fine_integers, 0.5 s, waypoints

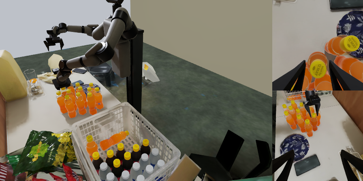R 421 -353 353, 22 80 -56, 96 -27 0, 89. L 480 -51 168, 3 -52 -85, -100 -7 1, 44. Base. Camera 573 1002 772, -47 -68 -56, -82 57 0
42084,-35265,35338,-18812,-14300,-9984,8907,47981,-5131,16821,19805,-18478,5467,4449,0,0,0

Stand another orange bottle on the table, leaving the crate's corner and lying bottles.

42088,-35255,35339,-18815,-14291,-9992,8906,47942,-4278,21891,19668,-18493,5584,4489,0,0,-1
